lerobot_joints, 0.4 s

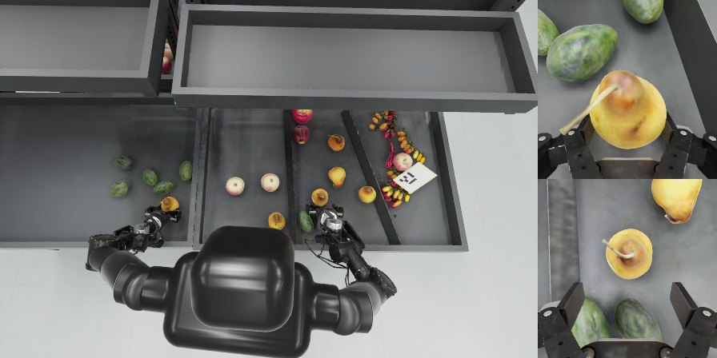R joints 12 -20 46 76 63 -25 28, 376 -256 107, 54 3 -84, 4 -100 -1, 87. L joints -20 32 -4 -48 -90 -15 1, 302 404 33, 58 -4 -81, -7 -100 0, 72. Camera 44 -46 1406, 31 2 -95, 11 -99 2
{"right_j1.pos": 12.4, "right_j2.pos": -19.5, "right_j3.pos": 45.8, "right_j4.pos": 75.8, "right_j5.pos": 63.2, "right_j6.pos": -25.4, "right_j7.pos": 28.3, "right_grip.pos": 99, "left_j1.pos": -20.2, "left_j2.pos": 32.1, "left_j3.pos": -3.6, "left_j4.pos": -47.5, "left_j5.pos": -89.7, "left_j6.pos": -15.1, "left_j7.pos": 1.0, "left_grip.pos": 83}

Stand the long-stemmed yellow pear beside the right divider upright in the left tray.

{"right_j1.pos": 12.3, "right_j2.pos": -19.4, "right_j3.pos": 45.7, "right_j4.pos": 75.4, "right_j5.pos": 62.9, "right_j6.pos": -25.4, "right_j7.pos": 28.3, "right_grip.pos": 100, "left_j1.pos": -20.1, "left_j2.pos": 31.0, "left_j3.pos": -3.8, "left_j4.pos": -46.0, "left_j5.pos": -89.8, "left_j6.pos": -15.3, "left_j7.pos": 1.4, "left_grip.pos": 36}
